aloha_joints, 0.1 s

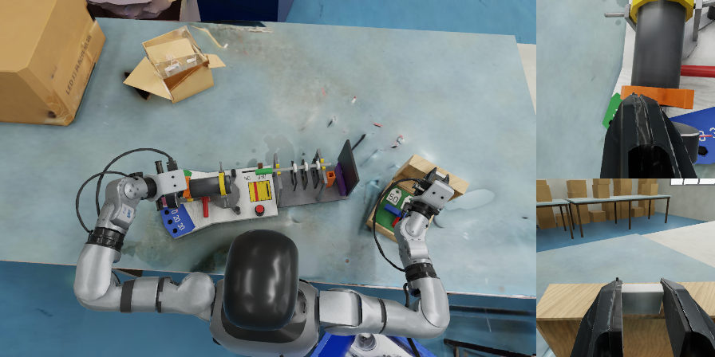R joints -2 -76 7 -4 77 -16 -36, 340 -407 206, 87 -49 1, -49 -87 -1, 26. L joints -111 114 -103 -10 -43 6 -53, 281 243 166, 48 -44 -76, -88 -30 -38, 0. Camera -30 9 983, 38 1 -92, 8 -100 2
[-1.933, 1.986, -1.802, -0.181, -0.742, 0.101, -0.927, 0.00, -0.028, -1.324, 0.118, -0.071, 1.348, -0.282, -0.621, 0.33]

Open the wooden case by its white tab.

[-1.933, 1.986, -1.802, -0.181, -0.742, 0.101, -0.927, 0.01, -0.259, -1.304, 0.196, 0.137, 1.387, -0.134, -0.504, 0.24]
